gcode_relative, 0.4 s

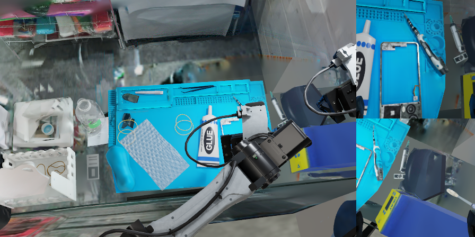R 397 -395 227, 37 18 -91, 41 -91 -1, 97. L 349 -207 136, 56 -16 -81, -3 -98 17, 98. Camera 109 -1 956, 35 -4 -93, -12 -99 0

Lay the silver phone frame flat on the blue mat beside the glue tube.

T1 G91 G1 X0.0 Y0.0 Z0.0 A0.0 B0.0 C0.0 S97.8
T2 G91 G1 X-0.4 Y0.1 Z1.0 A0.0 B0.0 C0.0 S98.2
